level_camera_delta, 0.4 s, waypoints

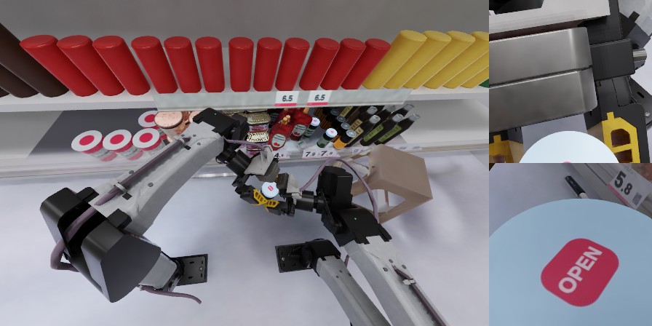R 86 422 124, -90 36 26, 29 1 96, 44. L 83 362 124, 77 43 -46, -50 -2 -86, 71. Camera 572, 3 87 48, 100 -4 0

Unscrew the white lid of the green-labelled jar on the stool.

R500500500500500500489 L509507502500505499499
